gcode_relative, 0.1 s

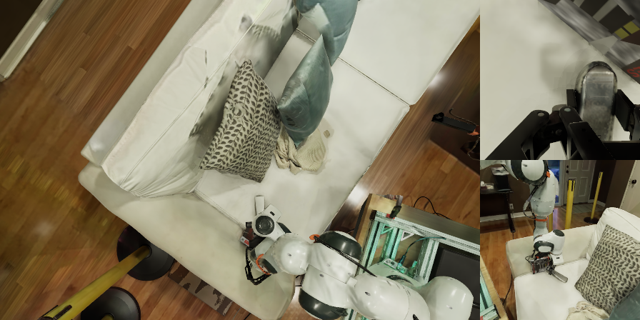R 458 -30 171, -6 12 -99, 93 37 -1, 41. Camera 612 -204 1658, 2 -5 -100, -95 -32 0

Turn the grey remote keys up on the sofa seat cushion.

G91 G1 X-7.6 Y0.9 Z9.9 A4.0 B0.6 C-1.5 S1.9
